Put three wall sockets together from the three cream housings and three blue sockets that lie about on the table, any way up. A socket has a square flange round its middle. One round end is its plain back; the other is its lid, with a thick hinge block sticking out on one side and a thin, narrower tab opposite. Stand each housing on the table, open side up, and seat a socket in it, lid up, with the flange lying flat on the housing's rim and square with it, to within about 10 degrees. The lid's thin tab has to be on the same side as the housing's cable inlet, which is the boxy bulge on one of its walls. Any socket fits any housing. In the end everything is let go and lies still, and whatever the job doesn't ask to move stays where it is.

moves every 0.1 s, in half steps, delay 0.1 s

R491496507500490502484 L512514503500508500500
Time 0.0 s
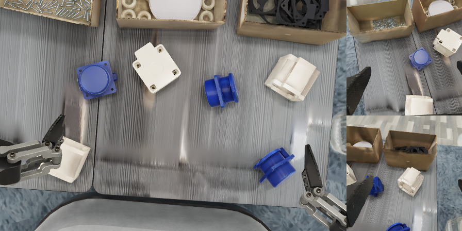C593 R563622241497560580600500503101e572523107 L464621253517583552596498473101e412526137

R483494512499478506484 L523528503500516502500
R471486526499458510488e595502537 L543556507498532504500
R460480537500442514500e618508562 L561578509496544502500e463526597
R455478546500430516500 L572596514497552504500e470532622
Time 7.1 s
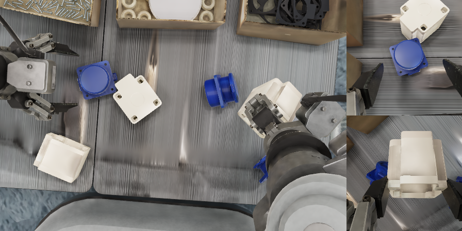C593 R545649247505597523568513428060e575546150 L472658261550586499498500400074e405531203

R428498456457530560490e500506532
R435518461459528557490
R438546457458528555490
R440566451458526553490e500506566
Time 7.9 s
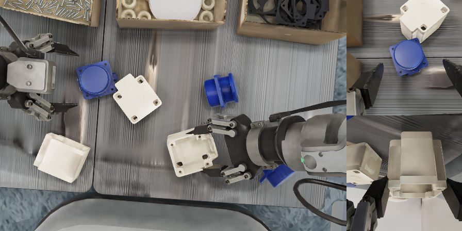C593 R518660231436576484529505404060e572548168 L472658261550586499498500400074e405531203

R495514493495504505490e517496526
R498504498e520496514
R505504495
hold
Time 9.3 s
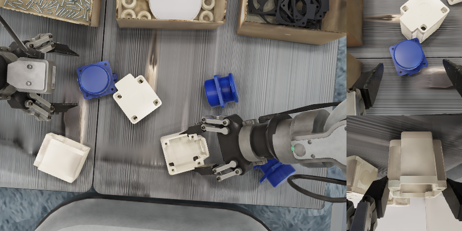C593 R515669230431570482525499403060e573547182 L472658261550586499498500400074e405531203

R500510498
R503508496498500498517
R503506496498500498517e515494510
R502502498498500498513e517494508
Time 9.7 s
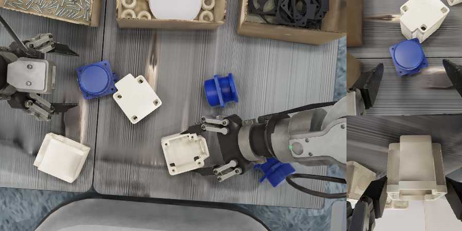C593 R515671230431570481525498403068e573546185 L472658261550586499498500400074e405531203

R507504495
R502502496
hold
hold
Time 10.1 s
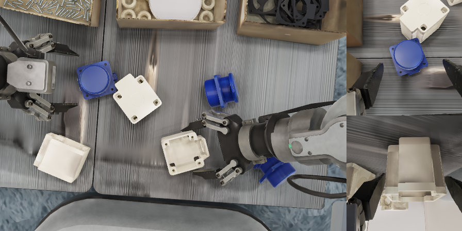C593 R516671229432571480526497403076e574546186 L472658261550586499498500400074e405531203

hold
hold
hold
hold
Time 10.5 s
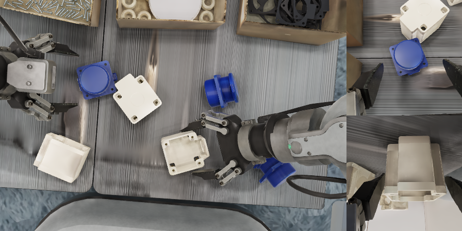C593 R516671229432571480526497403076e574546186 L472658261550586499499500400074e405531203

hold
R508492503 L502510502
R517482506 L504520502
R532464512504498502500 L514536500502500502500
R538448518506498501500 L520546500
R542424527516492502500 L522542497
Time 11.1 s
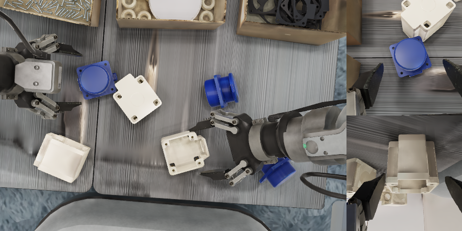C593 R520666230432571480527498404076e580545182 L474663261550587500499501400074e409533204

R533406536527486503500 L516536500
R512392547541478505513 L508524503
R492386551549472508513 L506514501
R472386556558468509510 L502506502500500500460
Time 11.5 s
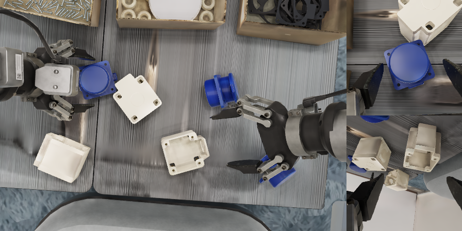C593 R527648237433573487537518409083e593541172 L477669261550587500499501400074e416536206

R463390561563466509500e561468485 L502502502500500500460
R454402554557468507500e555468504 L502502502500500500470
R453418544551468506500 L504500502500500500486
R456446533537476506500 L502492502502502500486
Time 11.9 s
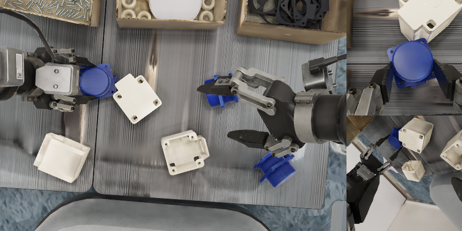C593 R520628249430572502554554435089e604536168 L477670261550587500499501400048e416536206

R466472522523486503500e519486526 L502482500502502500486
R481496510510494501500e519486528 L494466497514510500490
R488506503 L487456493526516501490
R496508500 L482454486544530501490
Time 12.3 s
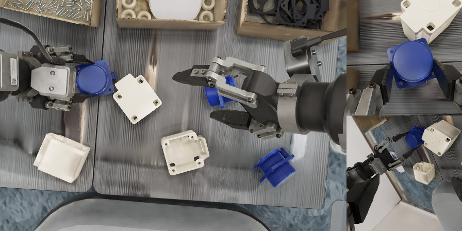C593 R514623253428569507557564449089e607534172 L476666262549587503497506400048e412534205

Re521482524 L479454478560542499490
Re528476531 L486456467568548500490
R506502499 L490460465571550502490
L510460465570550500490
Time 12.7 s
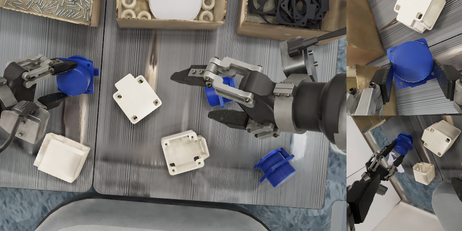C593 R513624253428569507557564449089e610531176 L470656261553579530467552421048e396526194

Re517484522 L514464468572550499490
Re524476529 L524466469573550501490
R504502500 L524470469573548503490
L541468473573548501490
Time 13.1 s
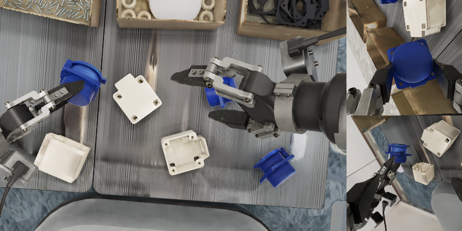C593 R513624253428570507558564449089e612529179 L475646257568557547447582478048e393524191

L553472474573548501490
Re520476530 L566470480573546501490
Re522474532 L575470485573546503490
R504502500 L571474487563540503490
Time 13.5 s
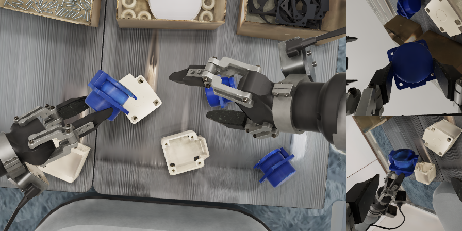C593 R513623253428569507557564449089e614527181 L488638252584531544450576542048e401530193

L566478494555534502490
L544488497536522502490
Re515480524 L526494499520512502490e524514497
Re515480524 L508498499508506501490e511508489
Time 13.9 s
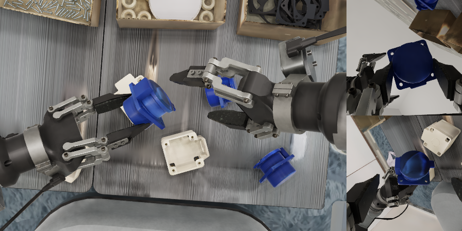C593 R513624253428570506558564449089e614526182 L499634250592518535462556573048e409535197

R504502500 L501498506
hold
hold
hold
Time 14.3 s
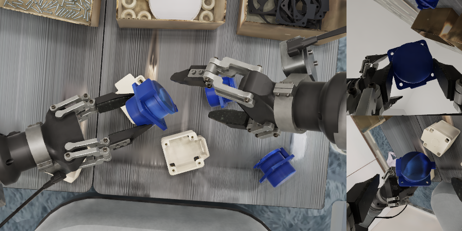C593 R513624253429570506558564449089e616524185 L500634250593517533463553576048e410536196

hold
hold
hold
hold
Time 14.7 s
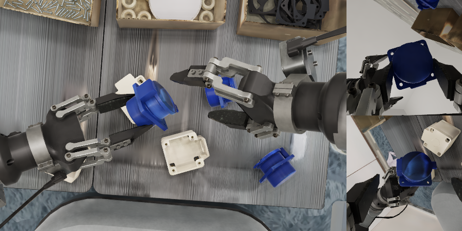C593 R513624253428570506558564449089e616524185 L500634250593517533463553576048e410536196

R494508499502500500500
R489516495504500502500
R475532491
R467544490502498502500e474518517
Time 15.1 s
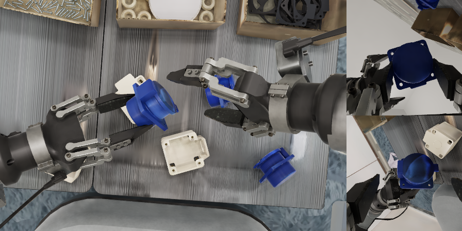C593 R512625253428569508557565450089e615525185 L500634250593517533463553576048e410536195

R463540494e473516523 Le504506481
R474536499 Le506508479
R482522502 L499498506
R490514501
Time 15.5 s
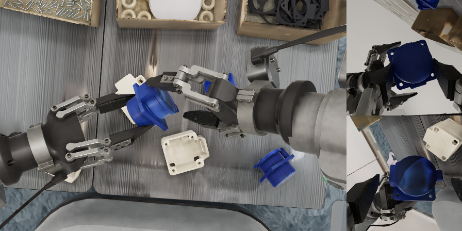C593 R505632253427568508557566451089e610528189 L500634250593517533463554576048e411537194

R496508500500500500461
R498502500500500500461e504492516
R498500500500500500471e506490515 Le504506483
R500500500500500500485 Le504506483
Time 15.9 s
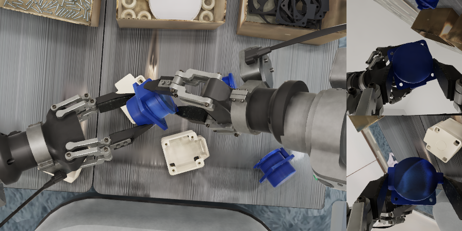C593 R504634253427568508556566451066e609529190 L500634250593517533463553576048e411537194

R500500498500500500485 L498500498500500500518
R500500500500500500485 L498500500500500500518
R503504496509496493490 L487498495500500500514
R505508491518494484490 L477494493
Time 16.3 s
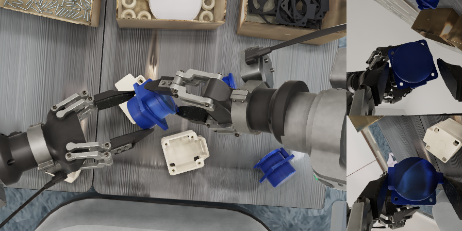C593 R505634253428569509558566452067e610528190 L500634250593517533463553576062e410537191

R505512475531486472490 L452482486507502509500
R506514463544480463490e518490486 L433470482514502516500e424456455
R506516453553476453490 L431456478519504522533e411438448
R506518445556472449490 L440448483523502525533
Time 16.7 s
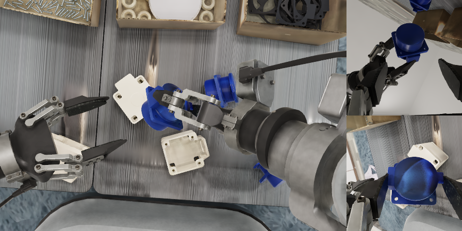C593 R509637252443579521574561472067e612527188 L491631247592522532461547579064e402532188

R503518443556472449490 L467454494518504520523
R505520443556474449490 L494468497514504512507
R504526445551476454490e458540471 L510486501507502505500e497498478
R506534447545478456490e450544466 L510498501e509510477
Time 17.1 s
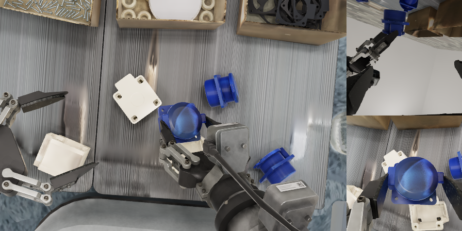C593 R513641244472579554596525513067e608531185 L483624245589531534457530585096e389521183

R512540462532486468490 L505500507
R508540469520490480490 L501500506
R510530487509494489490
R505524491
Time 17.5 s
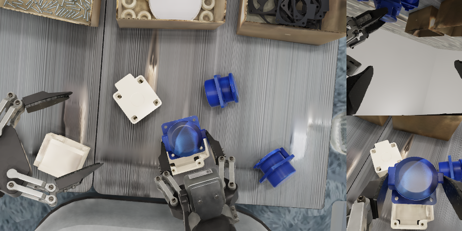C593 R514647238481571568597501526067e600537181 L485624245589531534457530585096e390522180

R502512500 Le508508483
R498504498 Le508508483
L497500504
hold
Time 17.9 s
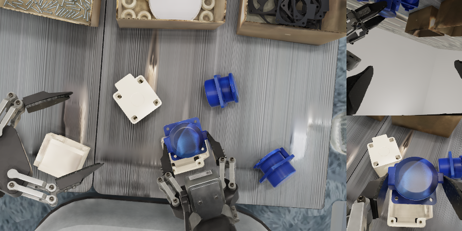C593 R515649238481571568596500526067e599538181 L485624245589531534457530585096e390522178

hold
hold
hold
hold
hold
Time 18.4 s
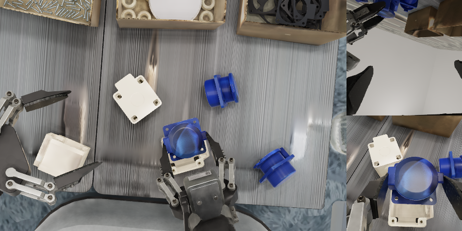C593 R514649238481571568596500527067e599538181 L484624246589531534457529585096e390522178

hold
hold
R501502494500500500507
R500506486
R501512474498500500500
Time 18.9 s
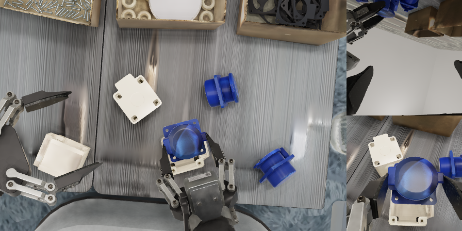C593 R514650237481571568596500526067e599538180 L484624245589531534457530585096e390522178

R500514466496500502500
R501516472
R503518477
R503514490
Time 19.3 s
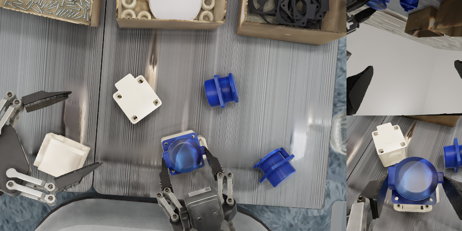C593 R514652231480572567596502526067e598539178 L484624245589531534457530585096e390522178

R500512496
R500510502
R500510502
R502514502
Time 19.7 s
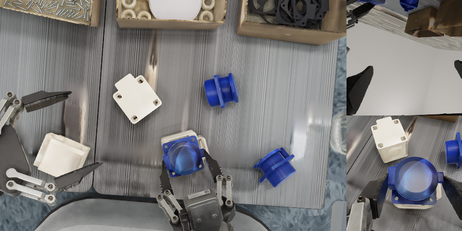C593 R514655230480572567596502527067e597539177 L484624245589531534457530585096e390522178

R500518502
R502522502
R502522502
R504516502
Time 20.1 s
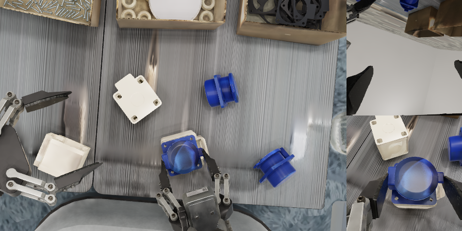C593 R514658230480572567596502527067e594541177 L484624245589531534457530585096e390522178

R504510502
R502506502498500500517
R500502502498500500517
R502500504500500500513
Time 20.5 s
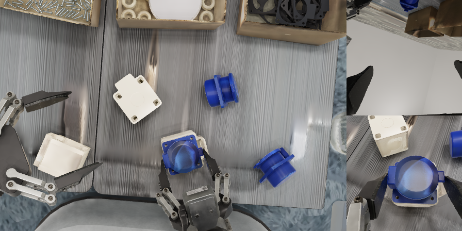C593 R514660230480572566596502527075e593541177 L484624245589531534457530585096e390522178

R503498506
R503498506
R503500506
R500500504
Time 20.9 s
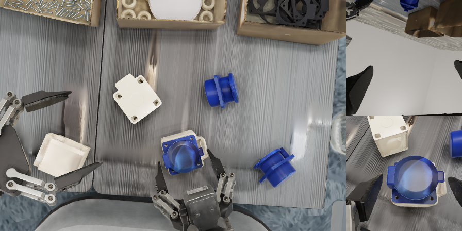C593 R514660230480572566596502527083e593541177 L484624245589531534457530585096e390522178

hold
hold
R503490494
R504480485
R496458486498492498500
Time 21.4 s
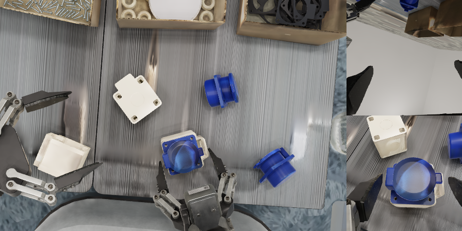C593 R515659230480572567596502526083e595540177 L484624245589531534457530585096e390522178

R485442492496486498500
R465446528494476497500
R446464555491466495500
R443502575494464497500
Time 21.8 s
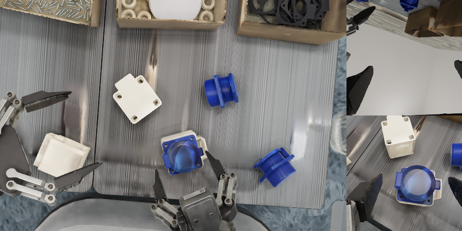C593 R511651231474576559592500540083e601536182 L484624245589531534457530585096e390522178

R449540577493466495500e464504557
R469558558495476495500e454516534
R486558548500490496500
R497544523
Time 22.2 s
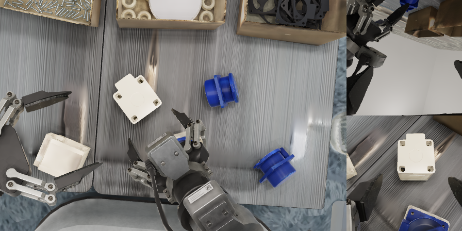C593 R501658244464579550581501558083e595536192 L484624245589531534457530585096e390522178

R500524514
R503510506
hold
hold
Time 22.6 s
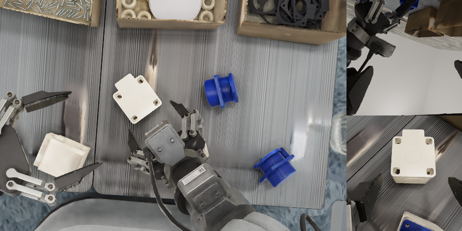C593 R500662246465579549581500559083e591538194 L484624245589531534457530585096e390522178

hold
R495508505
R491516509
R486532520
R485544526
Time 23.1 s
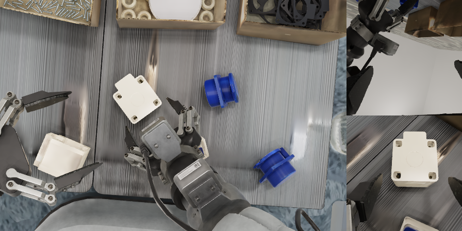C593 R498664248464579549581500559083e588539194 L484624245589531534457530585096e390522178

R489542525
R494538521
R499526512
R501516506
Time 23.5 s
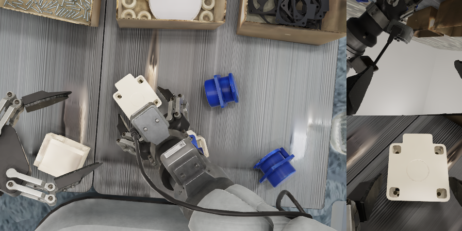C593 R495671253464579549581500559083e579542196 L484624245589531534457530585096e390522178

R504510502500500500464
R502504500500500500464
R502502498500500500473
R500502498500500500487
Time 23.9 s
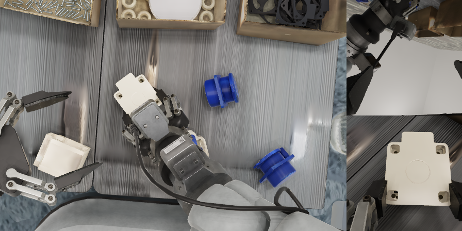C593 R495673253464579550581500559060e577542196 L484624245589531534457530585096e390522178

R500492498500500500487
R500482498498500500487
R500458498490504513490e549488490
R496440500481508524490e569482488
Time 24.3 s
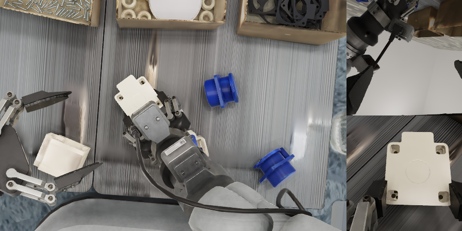C593 R495671252463580548581502559060e580541195 L484624245589531534457530585096e390522178

R500428500465516542490
R492418497452518556490
R503416506447520563490
R503418506443522565490
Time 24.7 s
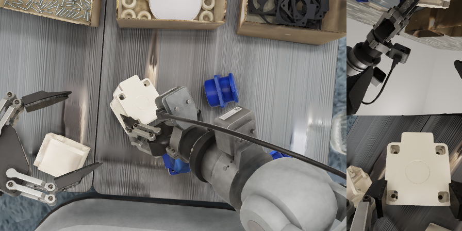C593 R494657250441575529578545542060e594537193 L484624245589531534457530585096e390522178

R511426505443524563490
R515430504443524561490e498506486
R516446500450520552490e485512490
R514458500457518545490
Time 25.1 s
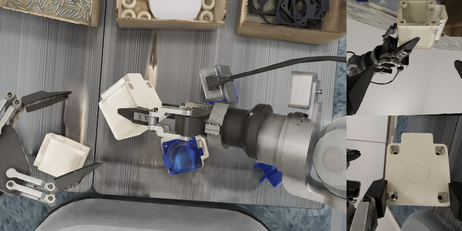C593 R494640249413548513549587503060e598535192 L484624245589531534457530585096e390522178

R510474499473512529490
R508490501484508516490
R502496498491502507490
Re501498508
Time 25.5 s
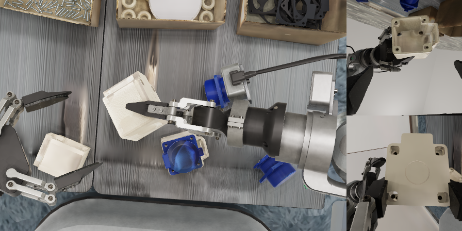C593 R496634249406533512530594483060e594537192 L484624245589531534457530585096e390522178

hold
hold
hold
hold
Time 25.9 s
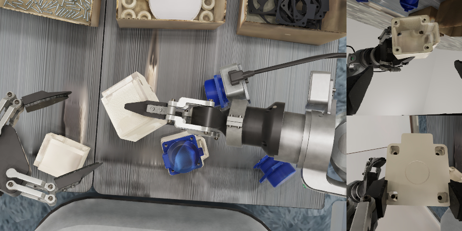C593 R495634249406532512530594482060e594537193 L484624245589531534457530585096e391523178

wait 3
L509502507
L516504514
L531506524
L542512529
L543512525e534532500
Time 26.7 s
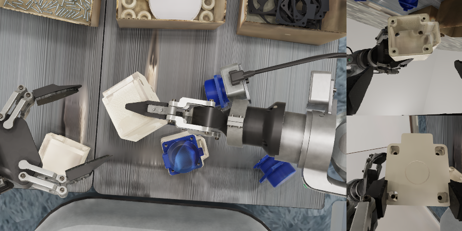C593 R496634249406532512530594482060e594537193 L487625247589532534457530585096e392524179

Re506492515 L537512520e532528496
Re506490519 L520508514
R502502496 L511506509
L503502508502498500460
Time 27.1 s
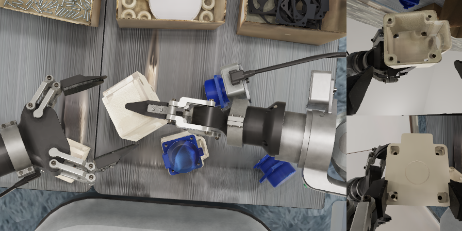C593 R496634249406533512530594482060e595536195 L495627251589531534457530585096e398530179

L501500506502498500460
L498500502500500502460
L498500502500500502478
L496500502500500500487e503502494
